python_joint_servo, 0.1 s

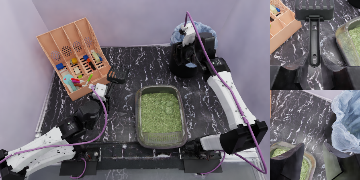R joints 14 77 83 -33 -8 -6, 383 -192 332, 83 34 -44, 39 -92 5, 41. L joints -56 38 34 -15 -36 -11, 218 150 221, 91 -30 -27, -32 -95 -2, 21. Camera -182 6 952, 51 1 -86, -1 -100 -2
right.servo_j([0.242, 1.340, 1.453, -0.570, -0.137, -0.103])
right.gripper.move(0.041)
left.servo_j([-0.971, 0.660, 0.585, -0.262, -0.628, -0.192])
left.gripper.move(0.021)

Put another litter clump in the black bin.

right.servo_j([0.295, 1.300, 1.198, -0.471, -0.397, -0.345])
left.gripper.move(0.000)
